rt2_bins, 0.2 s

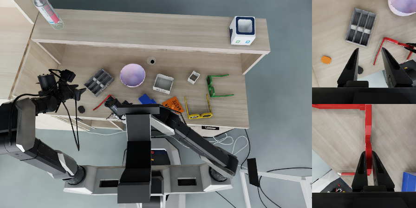R 325 161 45, 56 35 -75, 68 -71 18, 9. L 371 324 212, 59 -27 -76, -42 -91 0, 40. Camera 30 -49 1002, 30 0 -95, -2 -100 -1

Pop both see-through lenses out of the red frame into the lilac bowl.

0 128 125 140 131 130 125 255 128 128 128 128 128 128 158
